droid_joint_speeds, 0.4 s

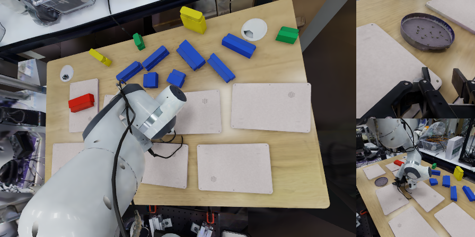R joints -10 36 13 -118 43 107 12, 411 199 31, -51 71 -48, 73 66 20, 37. Camera 459 -199 700, 9 28 -95, 7 -96 -28

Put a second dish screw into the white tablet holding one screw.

[0.17, -0.52, 0.22, -0.48, -0.03, 0.61, -0.70, 0.58]
